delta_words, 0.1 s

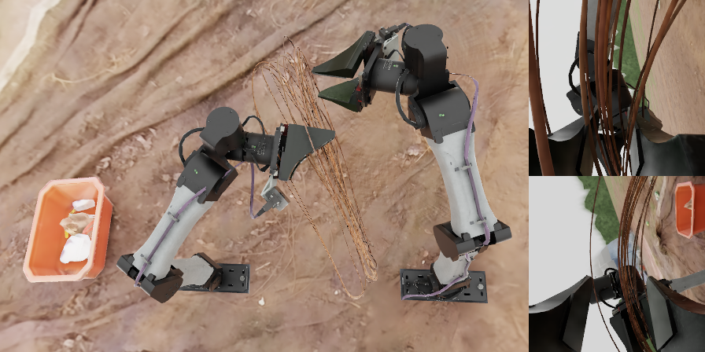R -24 754 386, -91 21 36, 9 94 -33, 57. L -22 755 272, 98 5 -18, 0 96 27, 29. Camera 1575, -17 95 26, 98 18 0

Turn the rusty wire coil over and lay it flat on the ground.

R left 15 down 7 near 8 tipnear 2 cw 4 tipright 3 open 1 L left 2 up 2 near 7 cw 1 tipleft 1 close 29
